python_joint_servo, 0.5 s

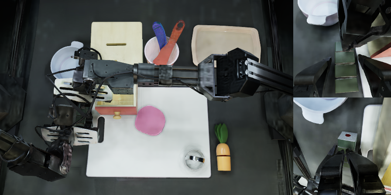R joints -3 57 -57 6 71 88, -3 188 61, -9 33 -94, -2 -95 -33, 0. L joints -36 20 35 -137 -75 30, -22 194 28, 78 -5 -62, -6 -100 0, 53. Camera -192 -12 826, 27 1 -96, 1 -100 0
right.servo_j([-0.046, 0.990, -0.995, 0.098, 1.235, 1.531])
right.gripper.move(0.000)
left.servo_j([-0.626, 0.344, 0.605, -2.395, -1.316, 0.529])
left.gripper.move(0.053)

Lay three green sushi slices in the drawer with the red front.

right.servo_j([-0.052, 0.987, -1.002, 0.087, 1.232, 1.531])
left.servo_j([-0.622, 0.354, 0.603, -2.393, -1.316, 0.530])
left.gripper.move(0.054)
